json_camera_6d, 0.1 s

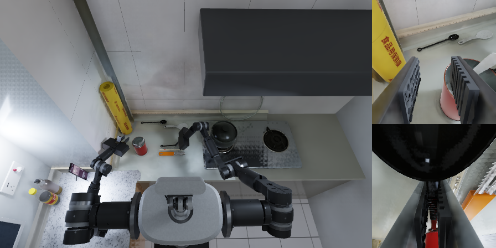R -63 156 1556, -45 49 74, 6 85 -53, 7. L -402 97 1380, 36 -44 82, 91 36 -21, 26. Camera 1444, 2 -52 -85
{"right": {"position": [-0.063, 0.156, 1.556], "rotation": [0.889, 0.197, 0.414, 0.058, 0.847, -0.528], "gripper": 0.007}, "left": {"position": [-0.402, 0.097, 1.380], "rotation": [0.199, -0.822, -0.534, 0.910, 0.357, -0.210], "gripper": 0.026}}

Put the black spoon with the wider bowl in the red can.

{"right": {"position": [-0.060, 0.137, 1.534], "rotation": [0.890, 0.189, 0.415, 0.058, 0.856, -0.514], "gripper": 0.000}, "left": {"position": [-0.400, 0.097, 1.381], "rotation": [0.198, -0.822, -0.535, 0.909, 0.358, -0.213], "gripper": 0.025}}
